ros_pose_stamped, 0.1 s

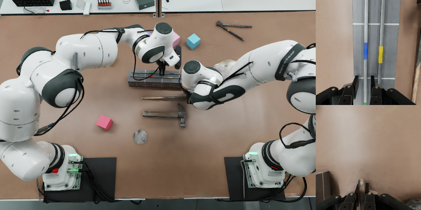R 334 -163 19, 2 -13 -99, -100 8 -3, 12. L 468 -4 89, 0 0 -100, -100 6 0, 25. Camera -87 20 1037, 35 0 -94, -1 -100 -1
right_pose: {position: {x: 0.3338, y: -0.1627, z: 0.0190}, orientation: {x: 0.675, y: -0.735, z: 0.053, w: 0.036}}
right_gripper: {position: 0.0124}
left_pose: {position: {x: 0.4683, y: -0.0041, z: 0.0886}, orientation: {x: -0.684, y: 0.729, z: 0.000, w: 0.001}}
left_gripper: {position: 0.0247}

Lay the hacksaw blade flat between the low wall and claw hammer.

right_pose: {position: {x: 0.3336, y: -0.1636, z: 0.0207}, orientation: {x: 0.675, y: -0.735, z: 0.053, w: 0.036}}
right_gripper: {position: 0.0003}
left_pose: {position: {x: 0.4685, y: -0.0042, z: 0.0887}, orientation: {x: -0.684, y: 0.729, z: 0.000, w: 0.001}}
left_gripper: {position: 0.0242}
